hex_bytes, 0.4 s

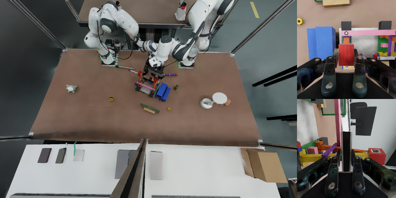R -48 846 545, -43 20 -88, -9 -98 -18, 24. L 72 765 447, -11 97 -23, -90 0 44, 29. Camera 1053, 0 95 31, 100 0 0

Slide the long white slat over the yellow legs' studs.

9778097FD800800800FFD800800800800800800FFF
